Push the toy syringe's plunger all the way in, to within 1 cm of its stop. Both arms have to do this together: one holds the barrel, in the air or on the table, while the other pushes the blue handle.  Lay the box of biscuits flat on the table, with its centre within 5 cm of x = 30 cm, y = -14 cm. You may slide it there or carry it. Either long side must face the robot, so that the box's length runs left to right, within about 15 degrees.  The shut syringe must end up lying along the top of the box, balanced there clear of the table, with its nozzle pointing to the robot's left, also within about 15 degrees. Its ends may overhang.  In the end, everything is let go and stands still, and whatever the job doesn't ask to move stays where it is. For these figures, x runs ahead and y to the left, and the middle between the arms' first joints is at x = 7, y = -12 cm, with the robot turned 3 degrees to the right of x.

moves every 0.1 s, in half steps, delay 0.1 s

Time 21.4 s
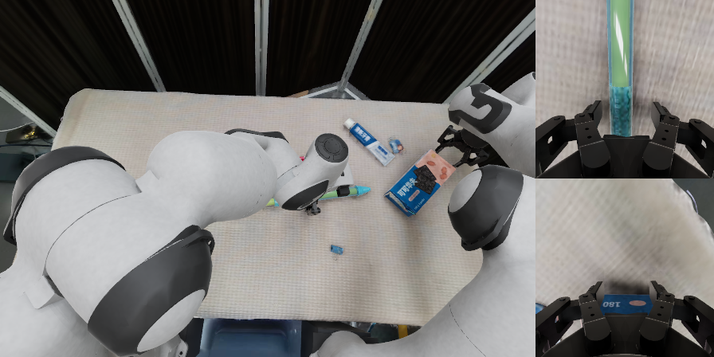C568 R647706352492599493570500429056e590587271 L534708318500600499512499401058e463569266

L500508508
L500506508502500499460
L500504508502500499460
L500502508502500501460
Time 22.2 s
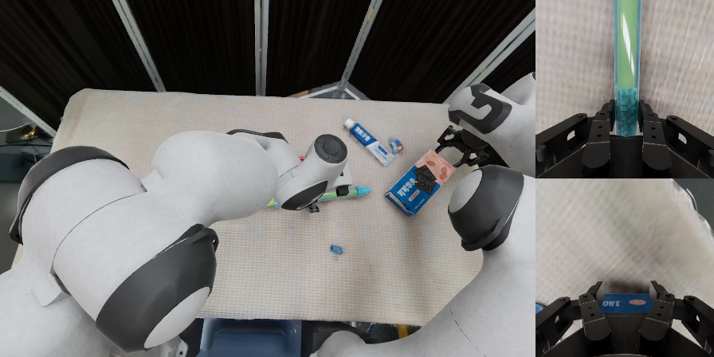C568 R647706352492599493570500428056e589587271 L534709319500600500512500401025e464570266

L500502500500500500475
L500502500500500500475
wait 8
R493498496501502498500 L500486500
R484496491503504497500 L500470500
R474496476503510497500 L498438499
R466496461503514497500 L498408499
R456496439501520498500 L485392494498508499490
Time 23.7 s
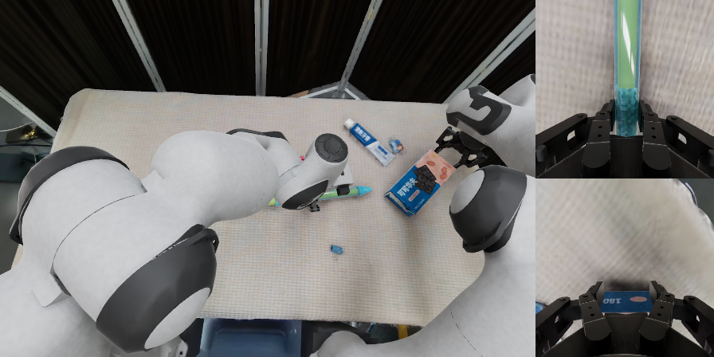C568 R644706349493600494566500425056e588583269 L535705320500600502512502401025e463568264

R446494423501526498500 L472384488498516501490
R428494404500534500500 L453396482496526501490
R415492391500538500500 L436416477496532501490
R397492384502542501500 L417438471496542501490
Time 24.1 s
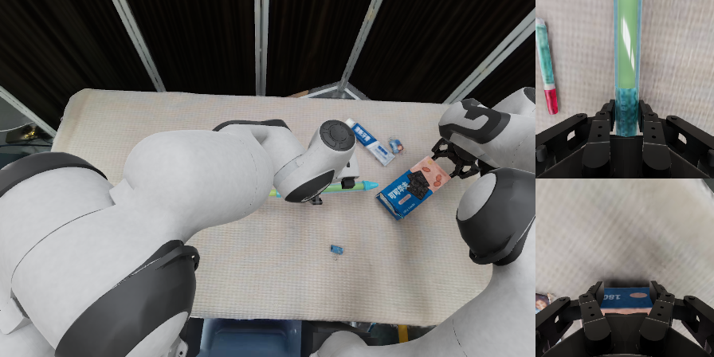C568 R638706339493600494556499417056e584576265 L533695321500600502503502400025e459563261

R385490380502546501500 L405456468495548503490
R379488387502544501500 L399466466495552503490
R379488395502544501500 L399470466496554501490
R378486412504538499500 L403470467496556499490
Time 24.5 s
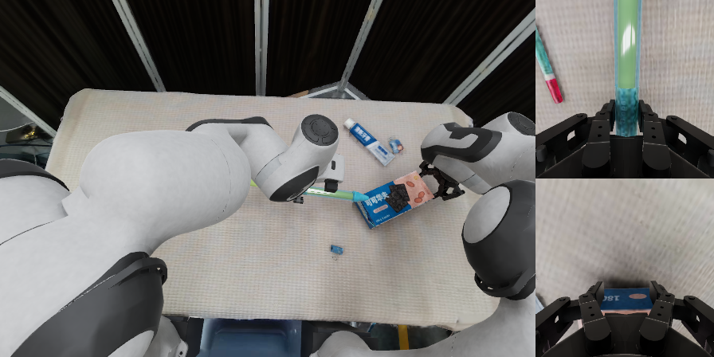C568 R622707324492600495538498407056e577565257 L522693320499600501479501402025e453559257

R378486424504534499500 L405472468499558498490
R370488439504528499500 L405472468499558498490
R363488447504522501500 L405472468501558498490
R356490459504514501500 L405472468501556498490
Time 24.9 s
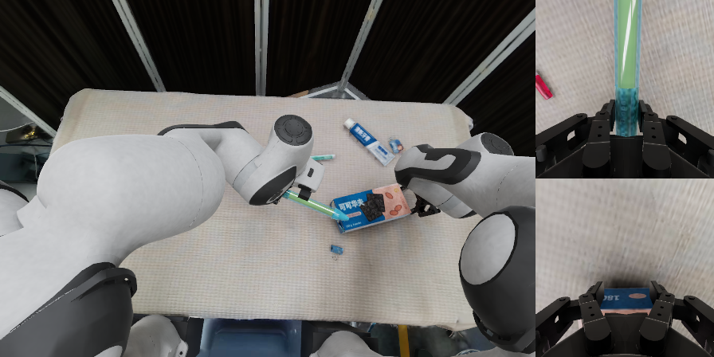C568 R603706314492600496525498403056e569558249 L510692319499600500452499412025e448556253

R351490466504506501500 L407472470501556498490
R349492474504498501500 L407472470501556498490
R348492478504494501500 L407474470501556498490
R349492480504490501500 L407474470501558498490
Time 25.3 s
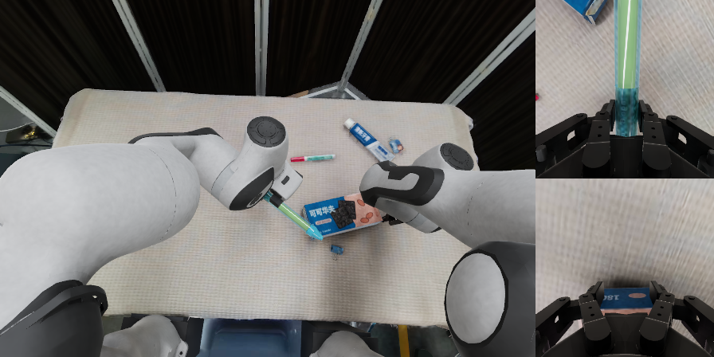C568 R581706309492600496526498403056e562554244 L498692317499600499430499428025e444553249

R351492481504488501500 L407476470501558498490
R352492477504488501500 L406476472502558499490
R355494474504488501500 L405476474502556499490
R358494466504492501500 L404476474502556499490
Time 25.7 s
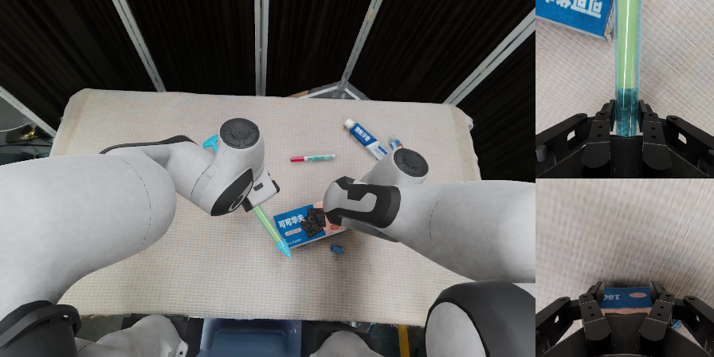C568 R558706306492600496534498406056e556552240 L487692316499600499413499451025e441551244

R359496462504494501500 L404476474502556499490
R370496461 L405476474502556499490
R380494462 L405478474502556499490
R399494468 L408478473502556499490
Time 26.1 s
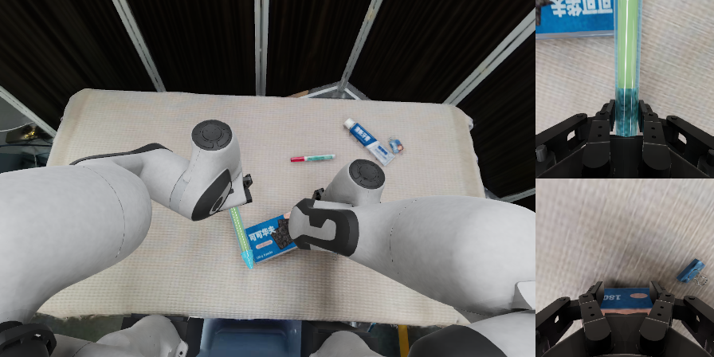C568 R538706299493600496538499408056e550551236 L475691315499600499403499477025e438549239

R412494472 L408478473502556499490
R433494480 L410478473503556497490
R446496486 L410480471503556497490
R468496518502504499460 L414480473503554497490
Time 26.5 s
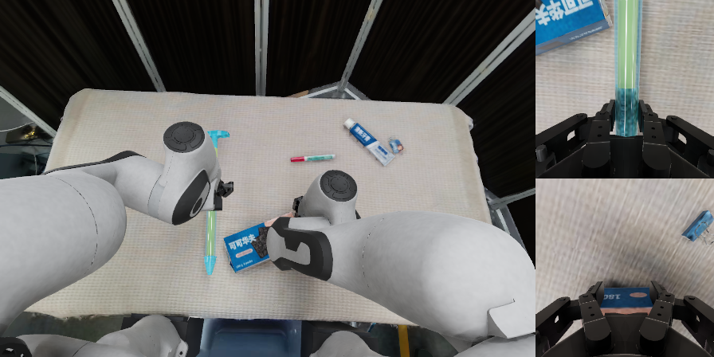C568 R527705294493600496538499408056e547550234 L463691314499600499400499505025e435548235

R486496546506504493460 L421480472502550499490
R492496583507504490460 L433480474502544499490
R490498610508504488460 L440480476502538499490
R477504618504504493464 L452482478502532499490
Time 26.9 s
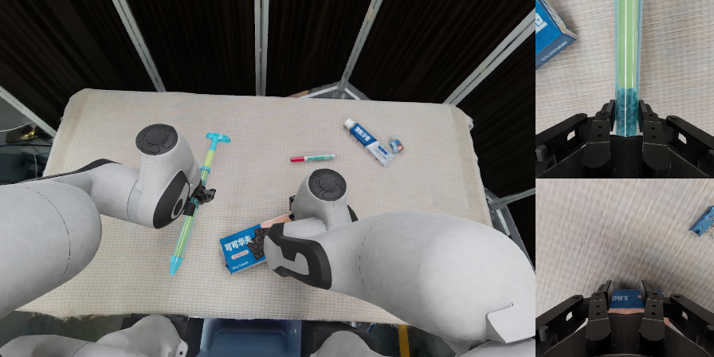C568 R526703301498600501538501408027e547551235 L453691313499600499404500527025e433548233

R464512614499504496473 L461482478502526499490
R452518590494502498482 L473484479502516499490
R446520570494502498491 L480484482502510499490
R437520538494502498500 L486484483502506499490
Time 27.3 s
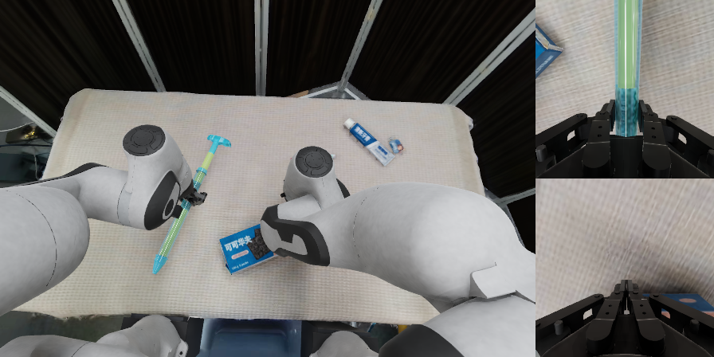C568 R521703313499600503538503407002e546553241 L450691312500600499406500535025e432548231

R431518515494502498500 L488484484502506499490
R438514490494502498500 L488484484
R447510476494502498499 L488484484
R467508463494502498499 L488484484
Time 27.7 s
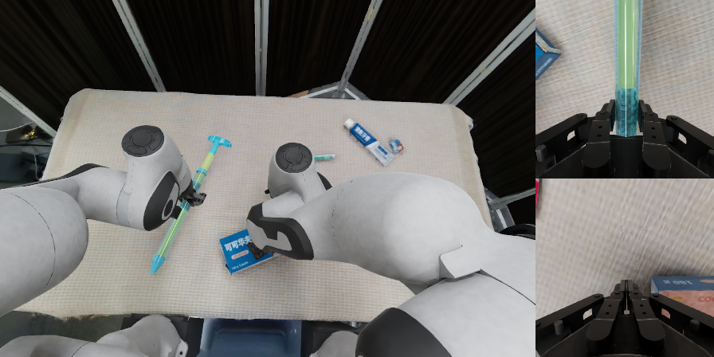C568 R510704312499600502538502407002e543555244 L449690311500600499407500537025e432547229

R486506454 L493486488
R514504452 L498488493
R536498456 L503494497
R549496446 L504498499
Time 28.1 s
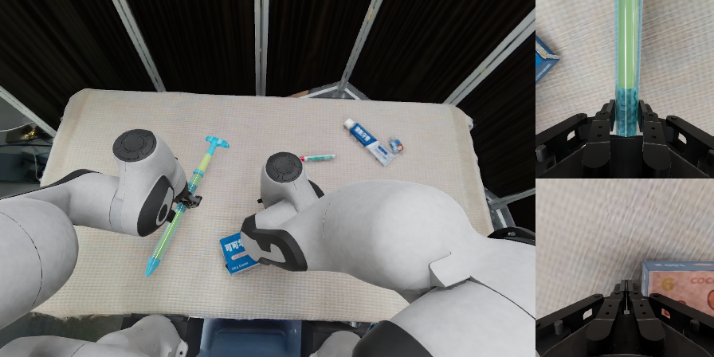C568 R510705306500600500538500408002e543554242 L448688310500600501407500537025e431547226

R562496433 L504502499
R558498425 L504504499
R551498425 L502504501
R537496440
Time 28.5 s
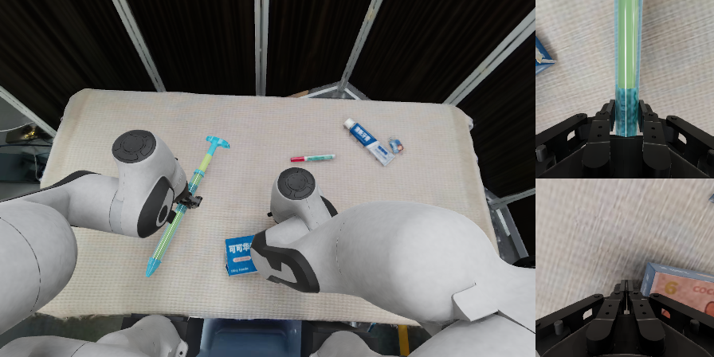C568 R517705296501600499536499407002e544551236 L448688310500600500407500537025e431547225

R524494453 L499502504
R514496473 L501502504
R507496490 L501502504
L503502505
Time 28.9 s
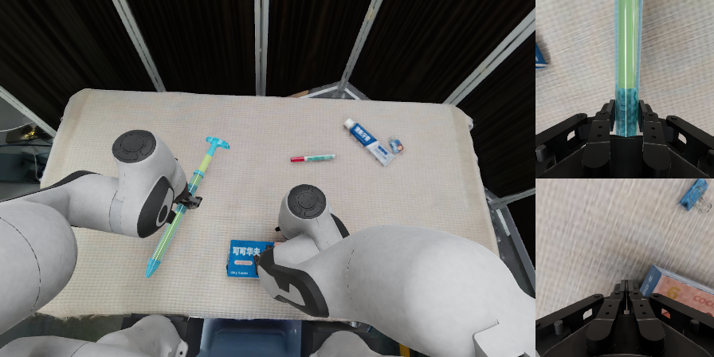C568 R520705290501600500536499407001e545550231 L448688309500600500407500537025e431547225

R501498504 L503502505
R498498506 L501502504
R498498506 L501504502
R498498506
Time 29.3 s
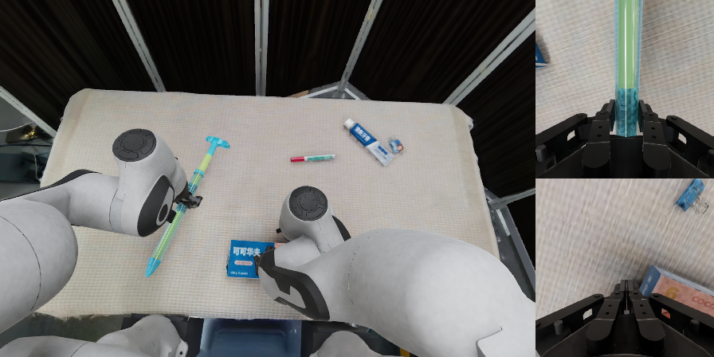C568 R521705290500600499537499407001e546550230 L448688310500600500407500537025e431547226

R498498506
R499500504
hold
hold
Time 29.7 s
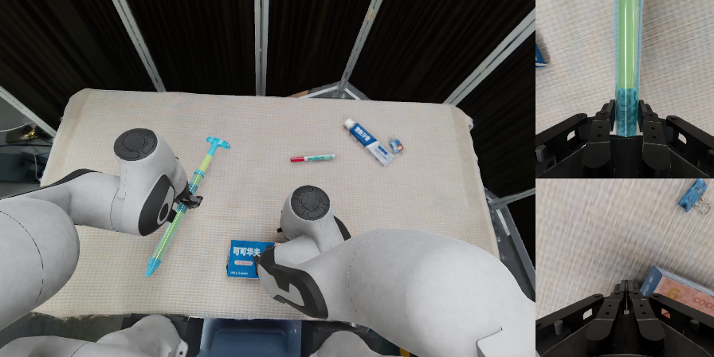C568 R521705290500600500537500407001e546550230 L448689310500600499407500537025e431547227

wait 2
R523486515
R546472526
R584454533 L518498489502510501490
R613440533 L533498479502520501490
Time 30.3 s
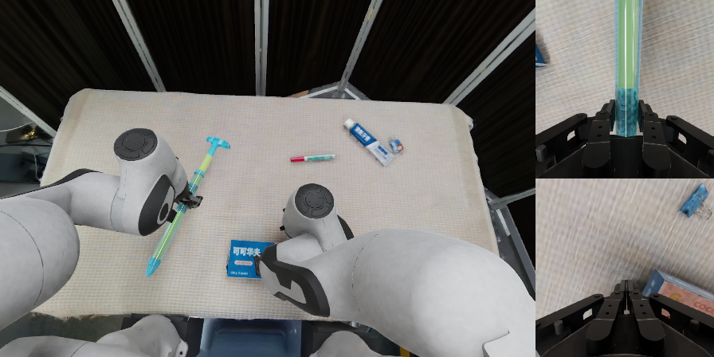C568 R525703293499600501537501407001e547549228 L448689310500600499407500538025e431547227

R632432518 L556498460500536500490
R637428501 L572498446500546500490
R641430483 L580496434501552498490
R640432471 L581494430502554499490
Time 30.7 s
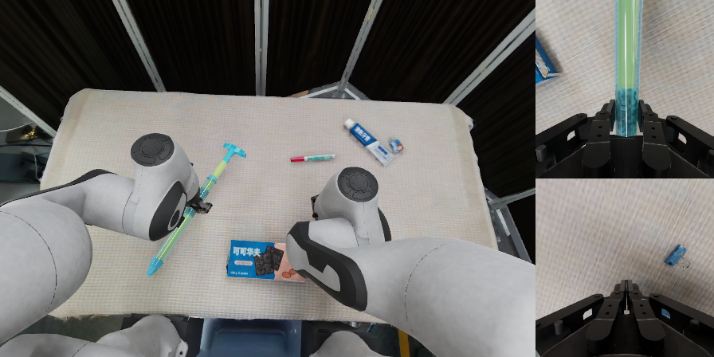C568 R544694297499600501536502407001e552548218 L458690305499600498416500555025e432547226

R642432465 L578490427502556499490
R642434465 L575488428502556499490e473498457
R635436467 L575488430502556499490e469500464
R626440469 L573490430502556499490
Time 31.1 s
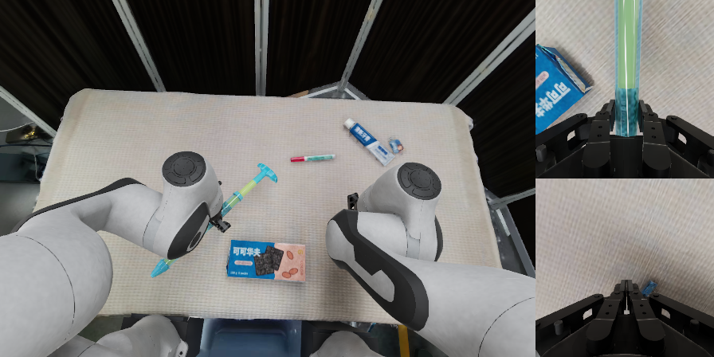C568 R565685294499600502536502407001e555547205 L472689296500600498434501575025e432547223

R609450472 L568490433502558499490
R594456478 L565492434502558499490
R572464482495498496499 L565492436502556499490
R558472486495498496499 L567492436502556499490e478500498
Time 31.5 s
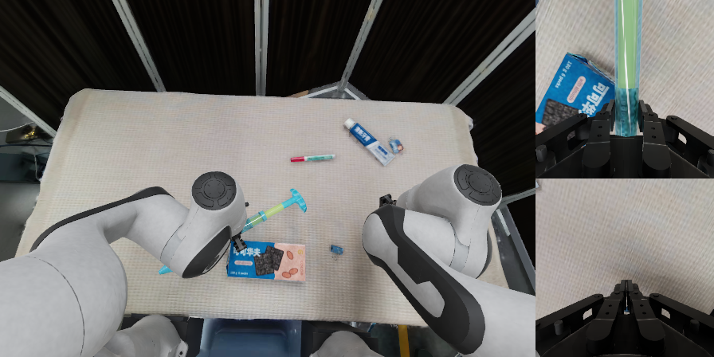C568 R580678292498600503536503407001e556548197 L484689287499600499458501591025e431547222

R539482487493498496499 L571492437502556499490e476500510
R524490488493498496499 L572492440502556499490
R516494488492500498499 L565494448502552499490
R514496489492500498499 L561496456502548499490
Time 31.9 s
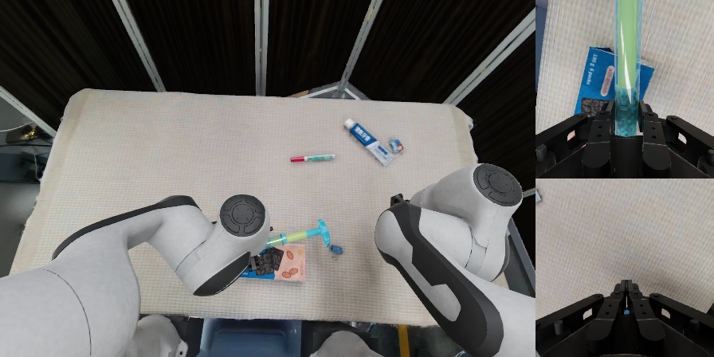C568 R583677291499600503537503407001e556548196 L495689277500600499484501599025e430547224

R514494489492500498499 L549508467502538501490
R514494489492500498499 L538520476500532500490
R512494493 L524538488499522502490
R509496497 L515550498502516501490
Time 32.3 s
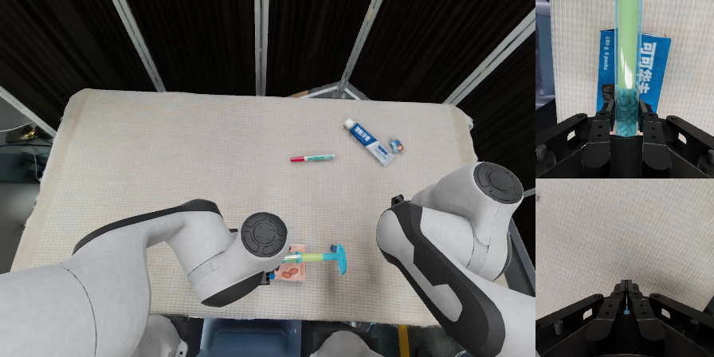C568 R584676290499600500537500407002e556548196 L502690271500600499500501600025e431547229

R504498499 L507550504504510501490
L504544507504508501490
L502530509504506501490
L502516509502506501490
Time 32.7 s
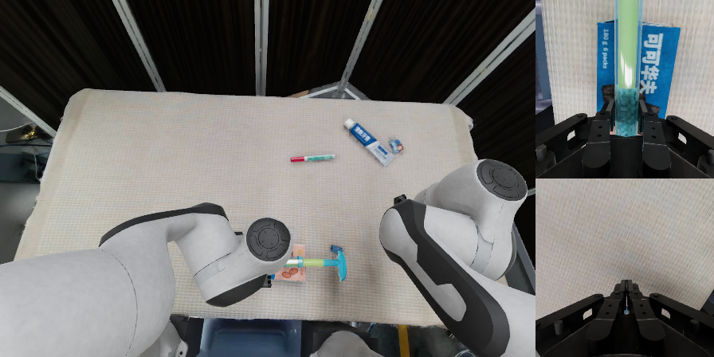C568 R584676290500600500537500407002e556548196 L502696271500600499502501600025e435548232

L504506507502506499490
L504502507502506499490
L503502505
L501502504
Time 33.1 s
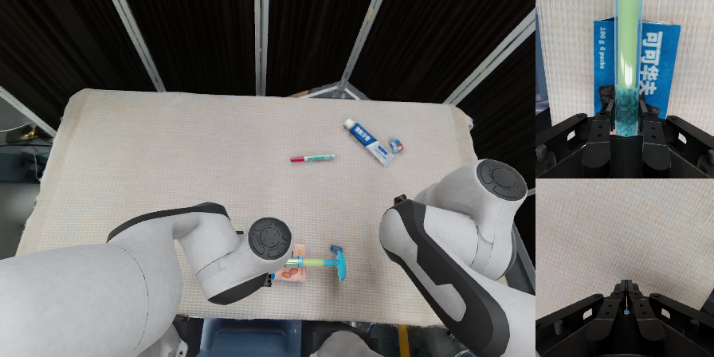C568 R585676290500600500537500407002e556548196 L503696272499600499503501600025e437548234

hold
hold
hold
hold
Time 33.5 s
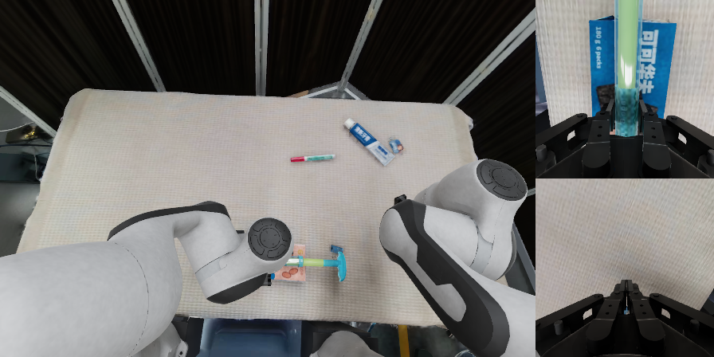C568 R585676290500600500536500407002e556548196 L503696272500600500505500600025e437548234

hold
hold
L498504499
L498508499
L499508498500498500535
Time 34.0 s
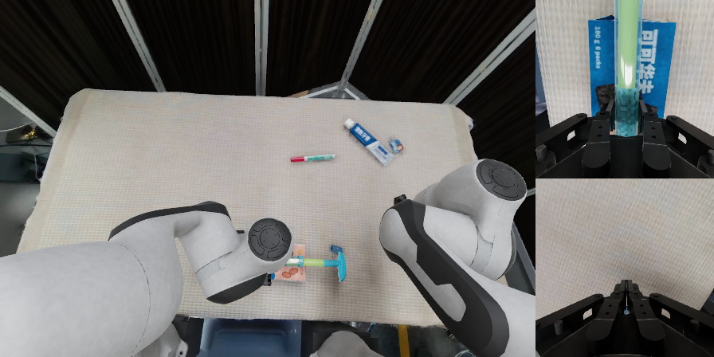C568 R584676290500600500537500407002e556548196 L503697272500600500505500600025e437548234

L499506498500498500535
L499504498500500500535
L499502498500498500527
L499502498500498500518
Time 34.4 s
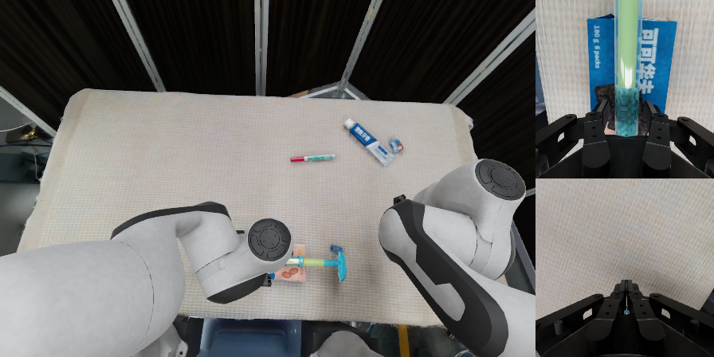C568 R584676290500600499537499407002e556548196 L503697272500600500505500600050e438548234

L496502499500498500510
hold
hold
hold
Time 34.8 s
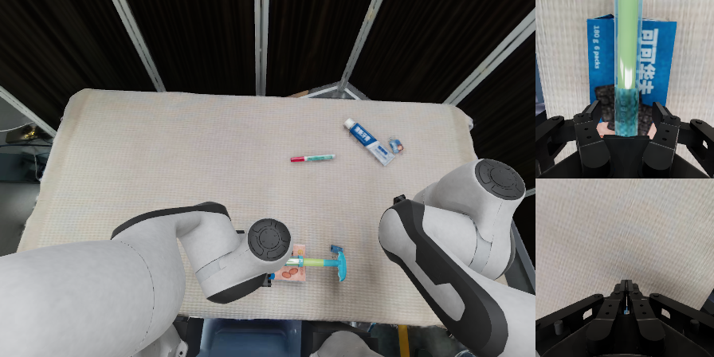C568 R584676290500600499537499407002e556548196 L503698272500600500505500600060e438548234

hold
hold
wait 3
L500468500
L500438500
